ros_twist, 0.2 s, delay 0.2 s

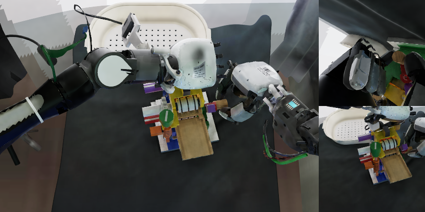R 476 -87 49, -18 68 -71, -96 -29 -3, 17, tips 15 96 79, 17 52 83, 20 76 14, 36 76 4, 53 77 -6. L 495 8 147, -16 -12 -98, 33 -94 6, 0, tips 43 -81 56, 37 -54 60, 22 -65 6, 36 -66 -10, 51 -64 -22. Camera 148 15 843, 36 5 -93, 8 -100 -2

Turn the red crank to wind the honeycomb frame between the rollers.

right_twist: {linear: {x: -0.035, y: -0.012, z: 0.007}, angular: {x: 0.00, y: 0.00, z: 0.00}}
right_gripper: {position: 0.000}
right_thumb: {thumb_x: 0.000, thumb_y: 0.000, thumb_z: 0.000}
right_index: {index_x: 0.000, index_y: 0.000, index_z: 0.000}
right_middle: {middle_x: 0.000, middle_y: 0.000, middle_z: 0.000}
right_ring: {ring_x: 0.000, ring_y: 0.000, ring_z: 0.000}
right_little: {little_x: 0.000, little_y: 0.000, little_z: 0.000}
left_twist: {linear: {x: -0.003, y: -0.002, z: -0.001}, angular: {x: -0.03, y: -0.01, z: 0.00}}
left_gripper: {position: 0.000}
left_thumb: {thumb_x: 0.000, thumb_y: 0.000, thumb_z: 0.000}
left_index: {index_x: 0.000, index_y: 0.000, index_z: 0.000}
left_middle: {middle_x: 0.000, middle_y: 0.000, middle_z: 0.000}
left_ring: {ring_x: 0.000, ring_y: 0.000, ring_z: 0.000}
left_little: {little_x: 0.000, little_y: 0.000, little_z: 0.000}
